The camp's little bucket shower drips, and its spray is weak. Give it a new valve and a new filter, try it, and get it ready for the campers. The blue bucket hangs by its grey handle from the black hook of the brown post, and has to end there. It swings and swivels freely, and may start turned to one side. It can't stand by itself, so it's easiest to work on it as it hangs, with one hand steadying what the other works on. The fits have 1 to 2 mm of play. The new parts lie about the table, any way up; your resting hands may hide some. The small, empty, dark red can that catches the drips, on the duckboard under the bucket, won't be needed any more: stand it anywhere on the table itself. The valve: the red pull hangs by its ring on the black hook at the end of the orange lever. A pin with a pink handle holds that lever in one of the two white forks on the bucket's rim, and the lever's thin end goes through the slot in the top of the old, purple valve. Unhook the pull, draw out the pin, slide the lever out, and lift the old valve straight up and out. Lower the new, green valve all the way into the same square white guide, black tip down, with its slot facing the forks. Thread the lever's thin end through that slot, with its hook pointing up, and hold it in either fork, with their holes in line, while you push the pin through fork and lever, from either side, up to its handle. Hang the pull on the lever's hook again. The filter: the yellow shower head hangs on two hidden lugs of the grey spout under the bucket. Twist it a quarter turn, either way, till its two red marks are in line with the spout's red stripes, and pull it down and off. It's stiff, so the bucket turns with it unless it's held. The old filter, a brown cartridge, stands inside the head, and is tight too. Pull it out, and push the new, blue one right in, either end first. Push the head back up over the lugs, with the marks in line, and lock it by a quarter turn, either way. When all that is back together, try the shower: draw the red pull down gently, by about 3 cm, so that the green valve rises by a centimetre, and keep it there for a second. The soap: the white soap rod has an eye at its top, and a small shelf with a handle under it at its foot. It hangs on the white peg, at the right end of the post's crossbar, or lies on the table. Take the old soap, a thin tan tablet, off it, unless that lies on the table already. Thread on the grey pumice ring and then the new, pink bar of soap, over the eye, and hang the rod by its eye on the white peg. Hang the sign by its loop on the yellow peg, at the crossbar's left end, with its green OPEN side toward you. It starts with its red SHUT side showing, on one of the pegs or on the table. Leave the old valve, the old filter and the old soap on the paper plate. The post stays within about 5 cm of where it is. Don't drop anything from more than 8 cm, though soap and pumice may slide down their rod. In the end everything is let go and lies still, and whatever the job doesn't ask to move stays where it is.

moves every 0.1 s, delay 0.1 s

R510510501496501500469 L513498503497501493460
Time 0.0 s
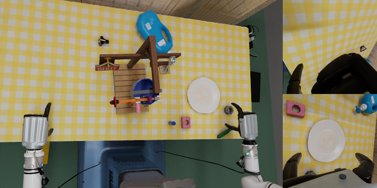C575 R662711244467582548494448585104e684643165 L463718242535582545498452588104e446646164

R521521503491502499469 L527495506494503487460
R527526504489502498487 L534493509493504485461
R526525504489502499500 L533493509494503485480
R526525503489502498500 L533493509494503484493
R526525503489502498500 L533493508493504484500
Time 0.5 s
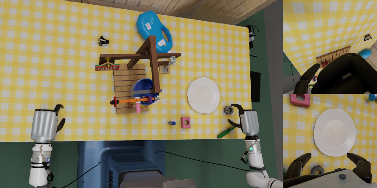C575 R673722246469589534497464593073e684642169 L478715245559573535490464593040e446641169

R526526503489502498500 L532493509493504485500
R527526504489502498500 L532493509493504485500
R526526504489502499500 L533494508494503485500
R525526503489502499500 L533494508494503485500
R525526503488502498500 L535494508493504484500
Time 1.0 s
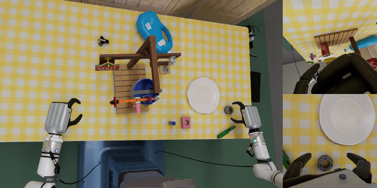C575 R685734248471594519500480598073e682642174 L492712249578558524487477596040e447638174

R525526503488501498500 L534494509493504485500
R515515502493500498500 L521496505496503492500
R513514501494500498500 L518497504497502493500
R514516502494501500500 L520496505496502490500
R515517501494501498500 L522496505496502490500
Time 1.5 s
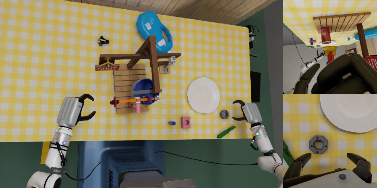C575 R695743250473596505503495600073e681645180 L505710253589542516488489599040e449638179

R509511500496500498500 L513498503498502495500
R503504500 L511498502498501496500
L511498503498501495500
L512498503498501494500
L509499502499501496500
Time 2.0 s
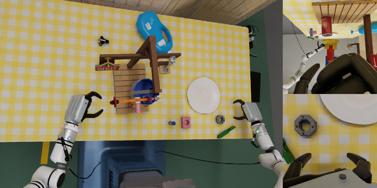C575 R698746250474597501503500600073e679648181 L511709254594532513489494599040e450639182

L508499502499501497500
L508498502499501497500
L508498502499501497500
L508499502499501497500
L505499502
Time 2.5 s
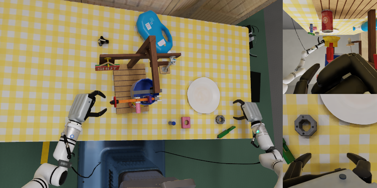C575 R698747250474597501503500600073e680648181 L515708255596527511490497599040e450640184

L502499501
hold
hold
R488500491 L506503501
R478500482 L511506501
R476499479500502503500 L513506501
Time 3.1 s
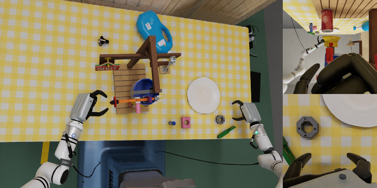C575 R695747247476597500502500600073e680647181 L517709256596527510490497599040e451642184

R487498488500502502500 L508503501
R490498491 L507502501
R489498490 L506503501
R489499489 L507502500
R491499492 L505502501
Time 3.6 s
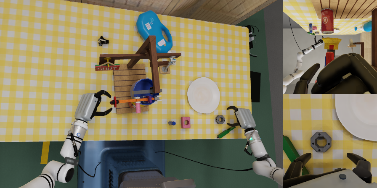C575 R687747240474597500503501600073e682643177 L521711256596527510490497599040e452645186

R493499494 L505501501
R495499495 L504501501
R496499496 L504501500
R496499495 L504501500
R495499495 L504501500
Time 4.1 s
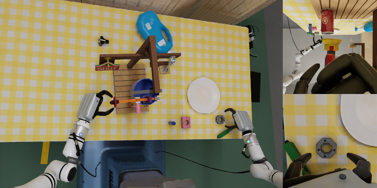C575 R684747238474597500503500600073e682642175 L522712256596526510490497599040e452647186

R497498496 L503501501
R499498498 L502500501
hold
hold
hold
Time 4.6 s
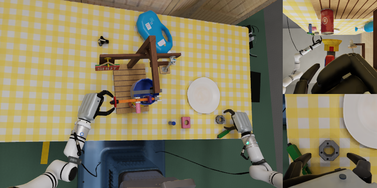C575 R683747236474597501503500600073e682642175 L523712256596526510490497599040e453647187

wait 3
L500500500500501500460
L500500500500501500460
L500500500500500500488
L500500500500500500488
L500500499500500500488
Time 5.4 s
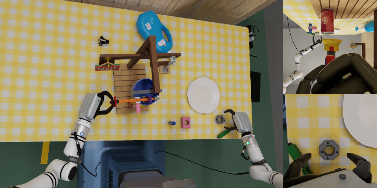C575 R683747236474597501503500600073e682642174 L523712256596526510491497600016e453646187

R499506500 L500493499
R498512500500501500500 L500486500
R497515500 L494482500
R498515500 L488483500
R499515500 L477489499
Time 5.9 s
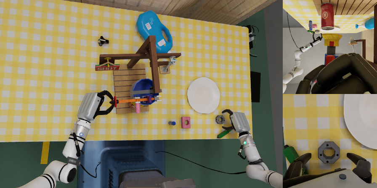C575 R682751236474597501504500600073e682645175 L522707256596525509491497600016e452643186

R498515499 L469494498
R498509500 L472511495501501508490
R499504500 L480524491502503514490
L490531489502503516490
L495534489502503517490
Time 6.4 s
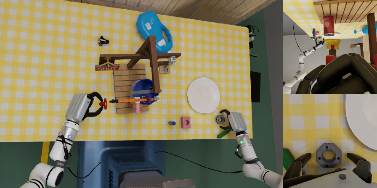C575 R682755236474597501504500600073e681650175 L512712253591541507495493600016e450639183

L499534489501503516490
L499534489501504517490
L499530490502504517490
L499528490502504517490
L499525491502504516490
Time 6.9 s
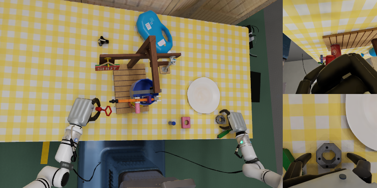C575 R682755236474597501504500600073e681650175 L510728248572569503506489599016e451645185

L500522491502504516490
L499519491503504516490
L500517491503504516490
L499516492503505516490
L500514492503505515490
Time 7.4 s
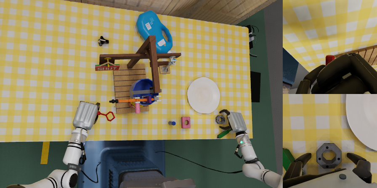C575 R682755236474597501504500600073e681650175 L509737245550587503517487598016e454650188

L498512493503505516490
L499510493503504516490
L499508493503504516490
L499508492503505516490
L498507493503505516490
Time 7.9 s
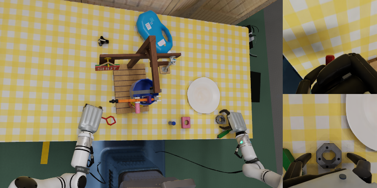C575 R682755236474597501504500600073e681650175 L507743242517598506531489594016e458656191

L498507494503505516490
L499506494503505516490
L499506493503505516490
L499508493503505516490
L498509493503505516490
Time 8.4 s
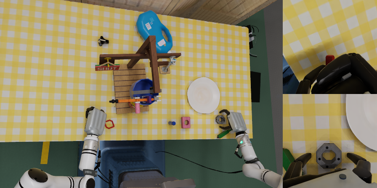C575 R682755236474597501504500600073e681650175 L506746240489599511542495591016e462661194

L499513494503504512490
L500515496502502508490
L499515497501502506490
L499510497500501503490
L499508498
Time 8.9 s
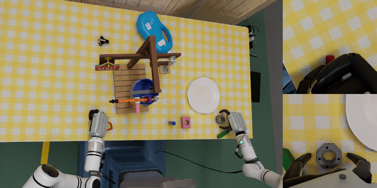C575 R682755236474597501504500600073e681650175 L505752238472595516548499588016e467669195

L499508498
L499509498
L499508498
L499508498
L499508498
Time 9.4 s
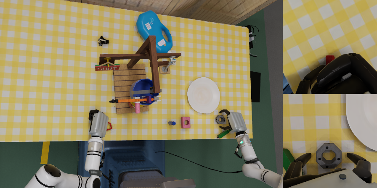C575 R682755236474597501504500600073e681650175 L505755238472595516548499588016e468671194

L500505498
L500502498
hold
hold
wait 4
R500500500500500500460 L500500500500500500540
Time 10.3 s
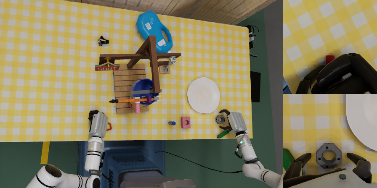C575 R682755236474597501504500600073e681650175 L505757238472595516548500588016e469672194

R500500500500500500460 L500500500500500500540
R500500500500500500460 L500500500500500500540
R500500500500500500460 L500500500500500500527
R500500500500500500460 L500500500500500500516
R500500500500500500460 L500500500500500500506
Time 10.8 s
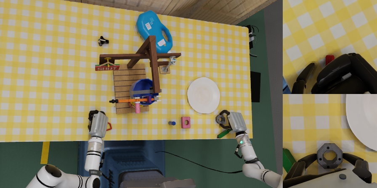C575 R682755236474597501504500600049e681650175 L505757238472595516548500588064e469672194

hold
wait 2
R496486501501499500490 L501487500
R492472502501497500490 L501473500
R481474507501493500490 L505475506498499494500
R470485510501488499490 L509485509497498490500
